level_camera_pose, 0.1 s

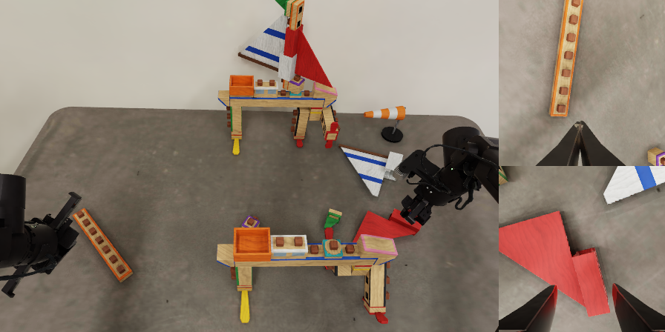R 373 626 409, -13 97 22, 74 -5 67, 44. L -306 534 272, 3 88 48, 54 -42 73, 0. Camera 716, 1 76 65, 100 -1 0
R593657352487597522574495567044 L424634318503588548554458573000

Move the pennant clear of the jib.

R588656354487598517586502551046
